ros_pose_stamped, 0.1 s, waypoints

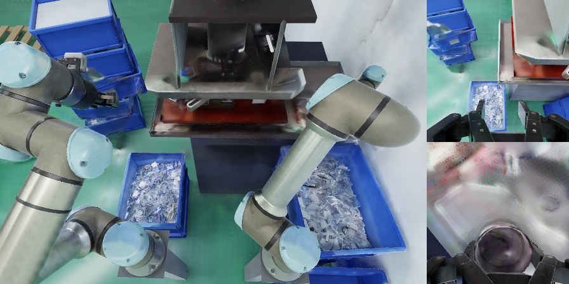R 615 -608 -119, 0 0 -100, 80 -60 0, 78. L 341 320 308, 49 1 -87, 2 -100 0, 52. Camera -114 -21 837, 53 3 -85, 3 -100 -2
right_pose: {position: {x: 0.6149, y: -0.6079, z: -0.1195}, orientation: {x: 0.895, y: 0.446, z: 0.000, w: 0.001}}
right_gripper: {position: 0.0777}
left_pose: {position: {x: 0.3406, y: 0.3199, z: 0.3082}, orientation: {x: -0.967, y: -0.008, z: -0.254, w: 0.005}}
left_gripper: {position: 0.0521}

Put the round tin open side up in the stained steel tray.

right_pose: {position: {x: 0.6141, y: -0.6077, z: -0.1095}, orientation: {x: 0.895, y: 0.446, z: 0.000, w: 0.001}}
right_gripper: {position: 0.0876}
left_pose: {position: {x: 0.3408, y: 0.3209, z: 0.3086}, orientation: {x: -0.967, y: -0.008, z: -0.254, w: 0.006}}
left_gripper: {position: 0.0518}
